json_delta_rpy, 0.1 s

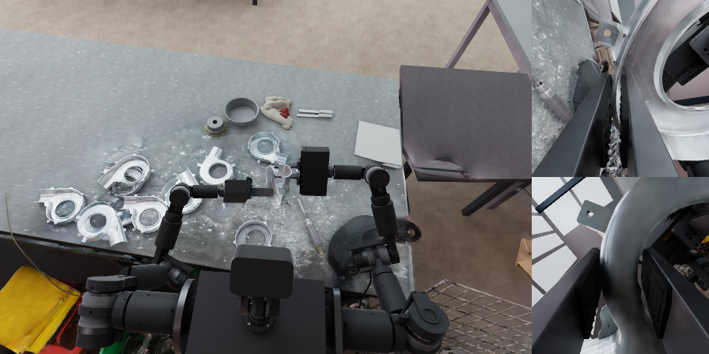R 462 -25 336, 0 100 -9, -54 -7 -84, 24. L 438 0 226, 14 -98 -13, -23 -16 96, 4. Camera -99 -6 1216, 52 2 -86, 7 -100 2

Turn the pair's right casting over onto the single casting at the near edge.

{"right": {"grip": 0.00}, "left": {"grip": 0.00}}
